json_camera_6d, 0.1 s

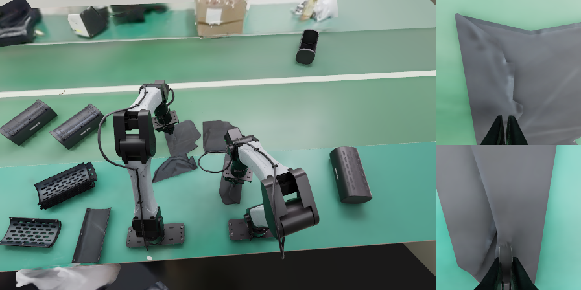R 66 140 863, -8 57 82, 99 17 -3, 9. L -209 -59 989, 8 52 85, 94 -33 12, 5. Camera 854, 0 -52 -85
{"right": {"position": [0.066, 0.140, 0.863], "rotation": [0.155, -0.807, 0.570, 0.985, 0.170, -0.026], "gripper": 0.009}, "left": {"position": [-0.209, -0.059, 0.989], "rotation": [-0.342, -0.786, 0.516, 0.937, -0.330, 0.117], "gripper": 0.005}}

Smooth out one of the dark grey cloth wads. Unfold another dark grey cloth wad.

{"right": {"position": [0.097, 0.133, 0.853], "rotation": [0.094, -0.799, 0.593, 0.984, 0.166, 0.067], "gripper": 0.000}, "left": {"position": [-0.209, -0.056, 0.991], "rotation": [-0.357, -0.785, 0.506, 0.933, -0.320, 0.163], "gripper": 0.022}}
